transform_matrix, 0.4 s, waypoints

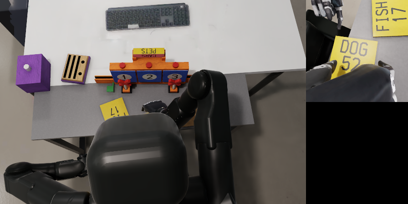R 334 8 42, -29 44 -85, 92 36 -14, 76, tips -22 72 170, -24 160 175, -27 102 120, -46 104 116, -64 103 111. L 235 84 7, 51 -86 -1, 2 2 -100, 43, tips -6 85 166, -5 146 176, 7 100 122, 26 105 118, 44 108 116. Camera 55 -34 1146, 31 1 -95, -2 -100 -2
right matrix: -0.243 0.925 -0.292 0.334 0.827 0.355 0.436 0.008 0.507 -0.136 -0.851 0.042; gripper: 0.076; thumb: -0.022 0.072 0.170; index: -0.024 0.160 0.175; middle: -0.027 0.102 0.120; ring: -0.046 0.104 0.116; little: -0.064 0.103 0.111
left matrix: -0.862 0.015 0.507 0.235 -0.507 0.024 -0.862 0.084 -0.025 -1.000 -0.013 0.007; gripper: 0.043; thumb: -0.006 0.085 0.166; index: -0.005 0.146 0.176; middle: 0.007 0.100 0.122; ring: 0.026 0.105 0.118; little: 0.044 0.108 0.116

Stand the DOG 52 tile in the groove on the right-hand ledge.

right matrix: -0.191 0.864 -0.466 0.381 0.869 0.369 0.329 -0.017 0.456 -0.342 -0.821 0.122; gripper: 0.074
left matrix: -0.848 0.002 0.530 0.263 -0.530 0.009 -0.848 0.048 -0.006 -1.000 -0.006 0.004; gripper: 0.040; thumb: -0.006 0.084 0.166
